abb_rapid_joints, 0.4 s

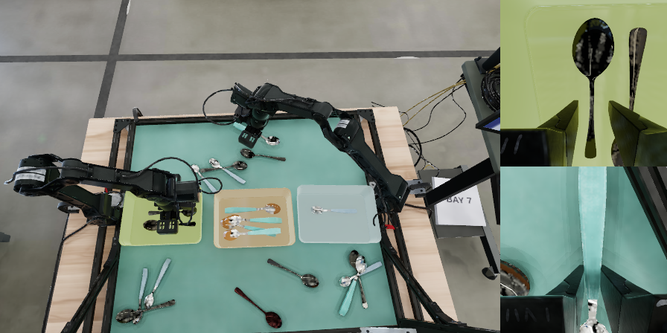R joints -36 144 126 -63 -2 -5, 296 -36 29, 7 12 -99, 87 -50 0, 13. L joints 3 86 44 -50 0 3, 10 246 44, 0 3 -100, -100 1 0, 26. Camera -254 4 988, 40 -2 -92, -5 -100 0
T_ROB_R: MoveAbsJ [-35.7,143.7,125.6,-63.2,-1.5,-5.1], vmax, fine, tool0;
T_ROB_R: g_MoveTo 12.8;
T_ROB_L: MoveAbsJ [2.8,86.0,44.4,-50.1,0.1,3.2], vmax, fine, tool0;
T_ROB_L: g_MoveTo 26.0;

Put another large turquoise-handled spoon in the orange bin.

T_ROB_R: MoveAbsJ [-29.1,131.6,123.1,-70.9,-0.8,-1.6], vmax, fine, tool0;
T_ROB_R: g_MoveTo 0.0;
T_ROB_L: MoveAbsJ [-8.9,80.8,52.2,-64.1,1.8,18.6], vmax, fine, tool0;
T_ROB_L: g_MoveTo 26.2;
